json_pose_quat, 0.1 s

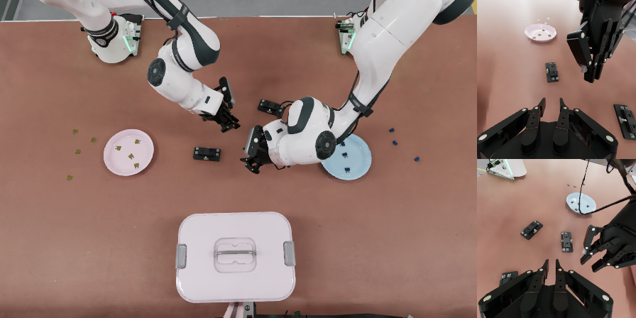R 401 -9 119, -3 54 -84, 96 24 12, 18. L 505 27 87, -24 -56 -79, -96 27 9, 35. Camera 869 28 1034, -35 -3 -94, -1 100 -2
{"right": {"position": [0.401, -0.009, 0.119], "rotation": [0.182, -0.576, -0.767, -0.217], "gripper": 0.018}, "left": {"position": [0.505, 0.027, 0.087], "rotation": [0.282, 0.582, -0.746, 0.157], "gripper": 0.035}}

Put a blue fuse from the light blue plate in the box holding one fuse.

{"right": {"position": [0.378, 0.007, 0.138], "rotation": [0.174, -0.537, -0.795, -0.220]}, "left": {"position": [0.491, 0.081, 0.107], "rotation": [0.246, 0.559, -0.779, 0.145]}}
